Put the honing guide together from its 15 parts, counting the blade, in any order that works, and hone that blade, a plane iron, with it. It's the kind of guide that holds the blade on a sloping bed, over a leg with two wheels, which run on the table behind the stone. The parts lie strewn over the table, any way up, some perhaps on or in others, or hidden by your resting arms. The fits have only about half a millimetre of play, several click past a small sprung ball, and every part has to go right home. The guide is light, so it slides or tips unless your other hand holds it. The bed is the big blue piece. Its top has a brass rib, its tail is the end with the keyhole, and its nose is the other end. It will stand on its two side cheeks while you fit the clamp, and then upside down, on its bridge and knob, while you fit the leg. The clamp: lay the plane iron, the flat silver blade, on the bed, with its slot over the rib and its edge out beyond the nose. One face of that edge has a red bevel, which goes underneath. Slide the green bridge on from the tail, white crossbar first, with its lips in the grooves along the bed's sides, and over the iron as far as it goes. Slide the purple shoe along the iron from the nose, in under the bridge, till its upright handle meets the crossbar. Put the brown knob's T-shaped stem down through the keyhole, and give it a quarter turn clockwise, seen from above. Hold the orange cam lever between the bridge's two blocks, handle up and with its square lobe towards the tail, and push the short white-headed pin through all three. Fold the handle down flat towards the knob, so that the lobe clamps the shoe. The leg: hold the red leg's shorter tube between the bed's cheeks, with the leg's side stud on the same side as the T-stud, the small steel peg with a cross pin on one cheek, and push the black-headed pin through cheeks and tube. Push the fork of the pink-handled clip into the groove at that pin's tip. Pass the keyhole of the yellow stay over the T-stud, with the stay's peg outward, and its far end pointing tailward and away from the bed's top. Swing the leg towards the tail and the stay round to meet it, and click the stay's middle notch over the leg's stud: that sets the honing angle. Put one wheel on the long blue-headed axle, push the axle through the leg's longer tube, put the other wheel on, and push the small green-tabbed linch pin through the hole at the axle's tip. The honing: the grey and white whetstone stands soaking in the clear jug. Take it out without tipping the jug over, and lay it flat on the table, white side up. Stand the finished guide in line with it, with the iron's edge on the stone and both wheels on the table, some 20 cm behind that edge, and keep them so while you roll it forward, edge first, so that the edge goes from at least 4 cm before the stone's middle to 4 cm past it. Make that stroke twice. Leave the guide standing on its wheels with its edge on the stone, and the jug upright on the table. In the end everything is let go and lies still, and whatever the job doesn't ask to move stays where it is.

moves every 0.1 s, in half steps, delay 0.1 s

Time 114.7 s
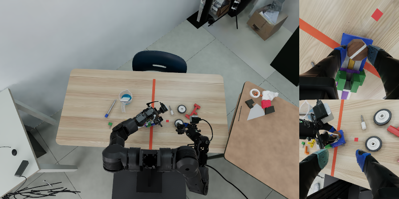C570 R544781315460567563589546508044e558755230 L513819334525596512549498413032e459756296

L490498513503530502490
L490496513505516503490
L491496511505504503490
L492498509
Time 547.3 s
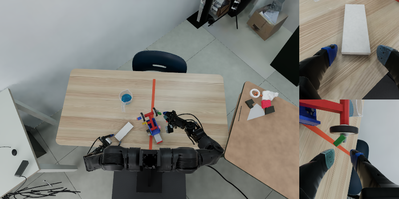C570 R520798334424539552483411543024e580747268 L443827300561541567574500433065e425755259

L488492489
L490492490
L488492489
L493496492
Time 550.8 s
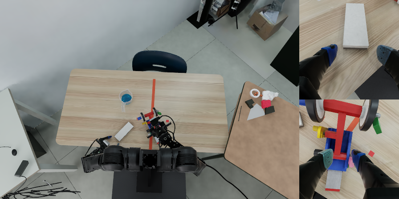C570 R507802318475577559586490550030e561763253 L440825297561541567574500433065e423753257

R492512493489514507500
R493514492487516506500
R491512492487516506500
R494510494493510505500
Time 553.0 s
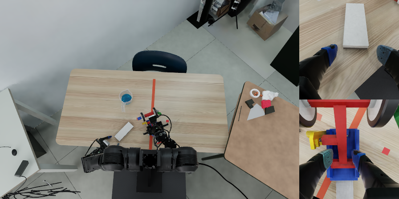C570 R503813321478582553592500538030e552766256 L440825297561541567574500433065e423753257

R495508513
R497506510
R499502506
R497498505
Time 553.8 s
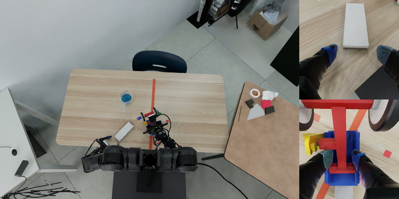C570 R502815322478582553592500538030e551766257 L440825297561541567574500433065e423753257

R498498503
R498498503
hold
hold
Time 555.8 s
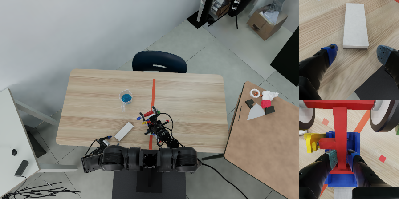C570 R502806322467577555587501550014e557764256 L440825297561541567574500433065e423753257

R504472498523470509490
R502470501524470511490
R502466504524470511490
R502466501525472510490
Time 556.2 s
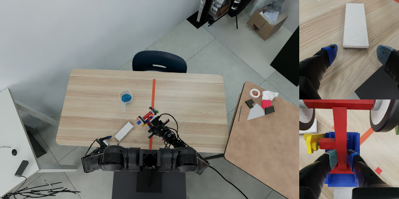C570 R502802321450566556573497568014e565760255 L440825297561541567574500433065e423753257

R502466501524472511490
R499464502525470512490
R501466503524470511490
R502466504524472511490
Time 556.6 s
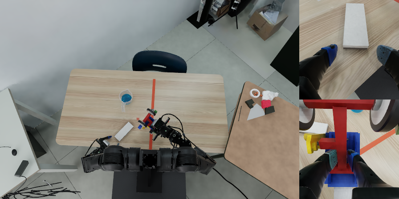C570 R502797319434554552557491582014e572756255 L440825297561541567574500433065e423753257

R502464504525470512490
R501464503525470512490
R501466503524472511490
R500464504523472513490
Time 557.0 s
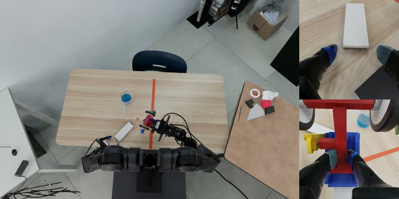C570 R502792318420542543538481590014e577752258 L440825297561541567574500433065e423753257

R500462504524470514490
R500462504524472514490
R500462504522472515490
R499460502522470515490
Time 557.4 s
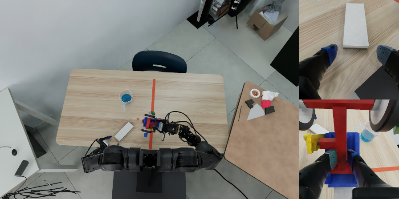C570 R502787316410532529519469593014e578750262 L440825297561541567574500433065e423753257

R500458504523472516490
R500458504523472516490
R498460503522472515490e504486541
R498458503521472516490e502486545
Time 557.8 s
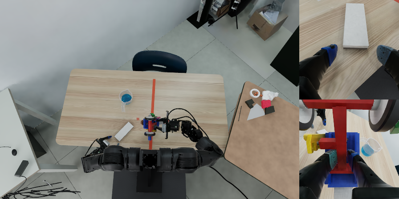C570 R502783314403523512501457590014e579748267 L440825297561541567574500433065e423753257

R500456504525470517490
R501456505525470517490
R497454505522472517490
R495454504521472519490
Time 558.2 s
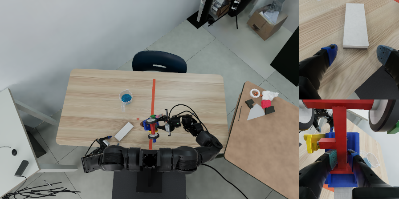C570 R503778313402517492484445582014e578747274 L440825297561541567574500433065e423753257

R496454502523470520490
R494464506514482515490
R495474509506496510490
R497482505502500508490
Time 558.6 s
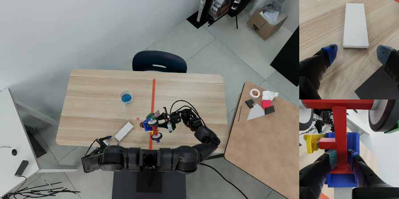C570 R503774313403513478475435572014e576746280 L440825297561541567574500433065e423753257

R495484504500500507490
R495484504500500507490
R497482505500500507490
R498484503500500507490
R497490501
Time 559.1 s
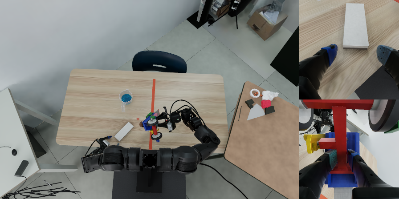C570 R503772313403512478476435572014e576746280 L440825297561541567574500433065e423753257

R499494502
R499496502
hold
hold
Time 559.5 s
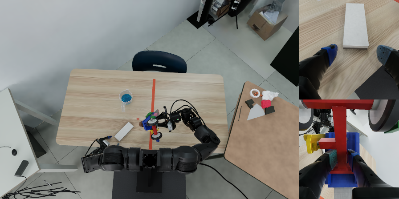C570 R503772313403510478477434572014e576746280 L440825297561541567574500433065e423752257

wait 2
L528464511507508492518
L557428521516518484518
L565408528523524483509
L561412526523526488500
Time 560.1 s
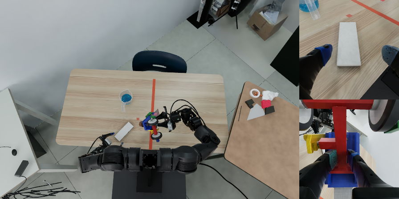C570 R503772313403510478477434572014e576746280 L449816300569530566569500428082e419748257

L561414526525526489500
L560414528529524489500
L559418529533524491500
L557424528532524493500
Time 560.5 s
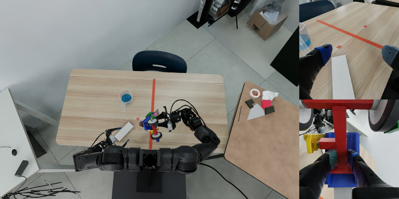C570 R503772313403510478477434572014e576746280 L462800304582513556555508417082e414742259

L556430527533522496500
L554432526534520497500
L553440524535520495500
L552446523535520495500
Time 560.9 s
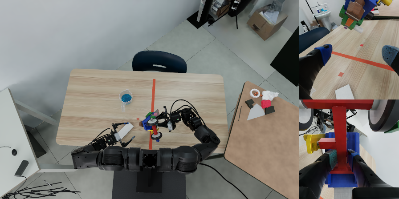C570 R503772313403510478477434572014e576746280 L473787308590499544542525413082e414740262

L552452523536520498500
L555454520537520496500
L549464519534516497500
L541472517528512495500
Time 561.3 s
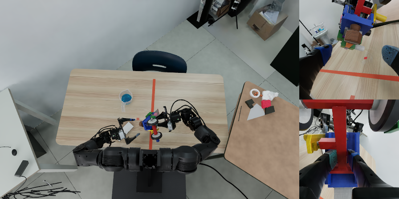C570 R503771313403510478477434572014e576746280 L482779310595490530531545416082e415742266

L533478514523510497500
L522486510515508497500
L517490510514506499500
L517494510514506499500
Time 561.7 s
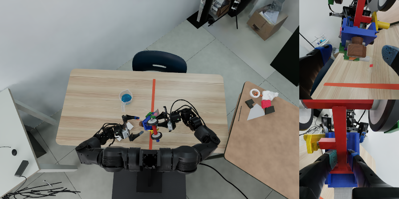C570 R503771313403510478477434572014e576746280 L487776312597486522526556421082e417745269

L518494508514506499500
L518494508513504498500
L519494507513506498500
L519494507512506500500
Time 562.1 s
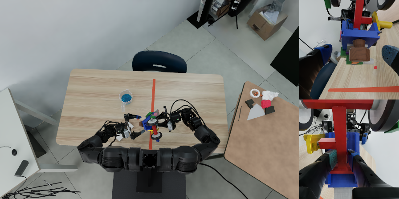C570 R503771313403510478477434572014e576746280 L490775313597484517523562425082e419747271

L512494507509504501500
L507496504
L503498502e505508496
Le506508494
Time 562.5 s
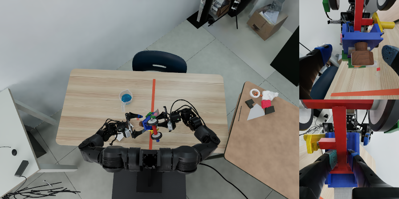C570 R503771313403510478477434572014e576746280 L491774314598484514521566428082e420747272

hold
L505502496
hold
hold
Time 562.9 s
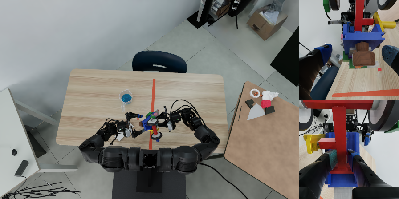C570 R503771313403510478477434572014e576746280 L491774314598484514521567429082e420748271

hold
hold
hold
hold
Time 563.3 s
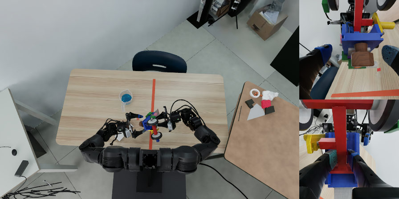C570 R503771313403510478477434572014e576746280 L492774314598484514521566428082e420748271

L501506503501500494500
L501512503502500489500
L502514504502500489500
L504512505503500488500
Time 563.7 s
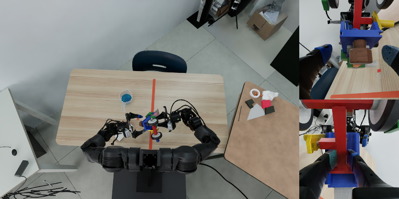C570 R503771313403510478477434572014e576746280 L491776314597480514524565428082e422750272

L502508504502500492500
L504502505
L501498503
hold
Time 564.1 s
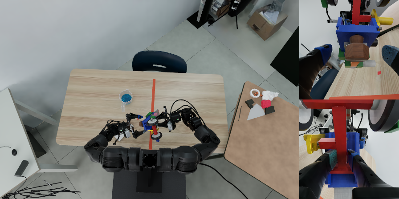C570 R503771313403510478477434572014e576746280 L492777314596476513526564428082e425753273

hold
hold
hold
hold
hold
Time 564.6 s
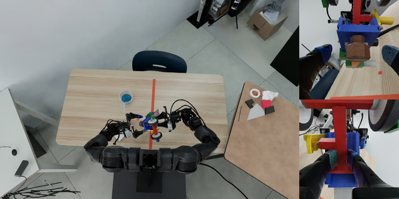C570 R503771313403510478477434572014e576746280 L492777314596475513526565429082e425753273

hold
L506498501
L512496503
L515494502
L518494501
L518494501
L516494500
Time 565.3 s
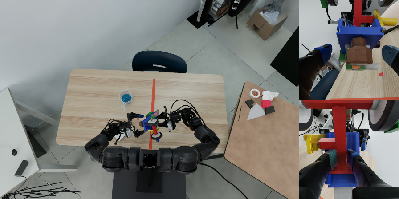C570 R503771313403510478477434572014e576746280 L494776315596475514527565429082e425753273

L516496500
L516496500
L518494501
L518494501
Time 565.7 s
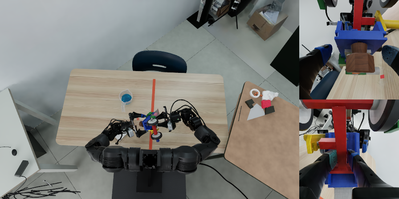C570 R503771313403510478477434572014e576746280 L497776315596475514527565429082e426754273

L518496501
L516496500
L516494500
L516494500
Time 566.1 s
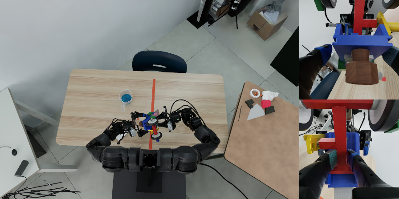C570 R503771313403510478477434572014e576746280 L500775316596475514527565429082e427754274

L518494501
L514496499
L508498498
hold
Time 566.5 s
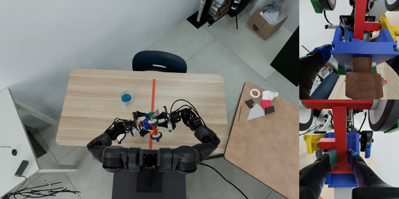C570 R503771313403510478477434572014e576746280 L502774316596475514527565429082e428755274

hold
hold
L503500499500502500460
L503500499500502500460
L500500500500500500460
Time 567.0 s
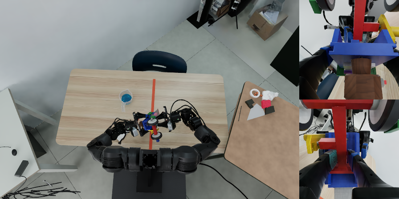C570 R503771313403510478477434572014e576746280 L503774316596475513527565429064e428755274

L500500500500500500460
L500502500500500500460
L500500500500500500460
hold
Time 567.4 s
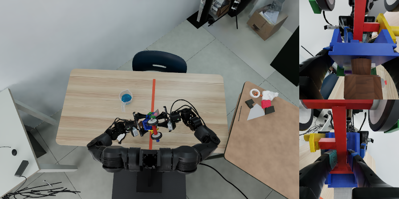C570 R503771313403510478477434572014e576746280 L503774316596475513527565429060e428755274

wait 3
R500500500500500500514
R500500500500500500514
R500502500500500500511
R501504498
R501504498
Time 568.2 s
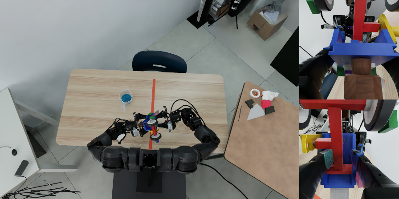C570 R502771314403509479478434572027e576746280 L503775315596476512525565429060e428755274

R501504498
R501504498
R501504498
hold
R519502504
R534500506
R536498509
R523502509
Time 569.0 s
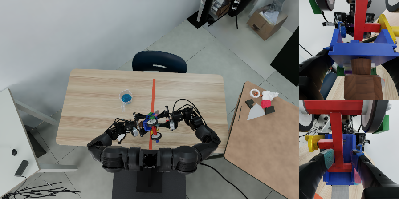C570 R506770313403507477478434572027e577745280 L503775316596477514525565428060e428755274

R521508512501504494500 L500492496
R522510510501504494500 L500492496
R522512510501504494500 L499494497
R521510508501504494500e510482506 L501496498
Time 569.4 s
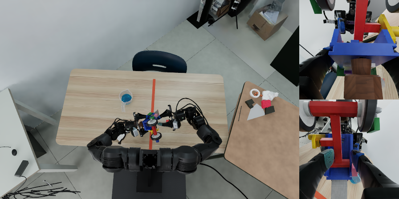C570 R509768314403506477479433572027e578744280 L503775316596477513525565428060e428755274

R520510509501504494500e510482506
R521514508501502491500
R519512507500502493500
R513514505500504493500
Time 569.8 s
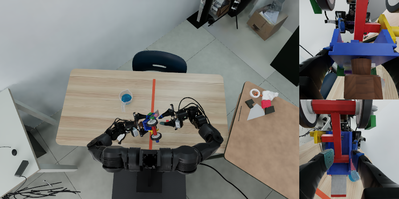C570 R512768315403506477479433571027e579742281 L503775315596477513525565428060e428755274

R509514505500504493500
R505514503500502493500
R505514503500502493500
R503514502500502496500
R503514502
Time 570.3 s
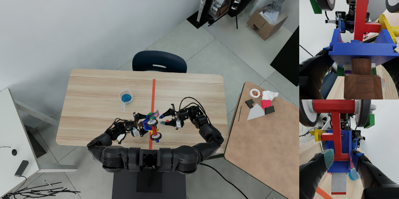C570 R513768316403506478479433571027e579741281 L503775315596476513526565429060e428755274

R502510501
R502506501
hold
hold
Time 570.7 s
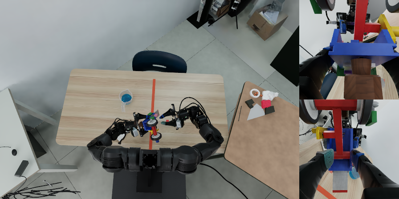C570 R513769316403508478479433571027e579741281 L503775315596476513526565429060e428755274

hold
hold
L479496509490492510490
L460492518480486519490
L445496524474482524490
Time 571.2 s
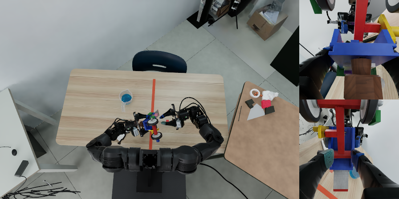C570 R514769316403508478479433571027e579741281 L502774316597479516526563426060e426753273

L445506524472480528490
L451506518473480526490
L453506517475482527490
L456510516475482527490
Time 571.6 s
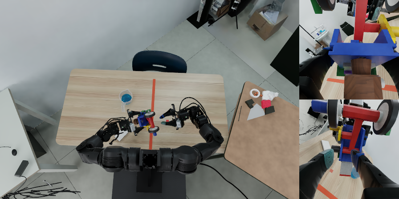C570 R514769316403508478479433571027e579741281 L493773321595500531527552419060e417745270

L458510517475482527490
L462510517473482526490
L464510518474482524490
L466510519476484525490
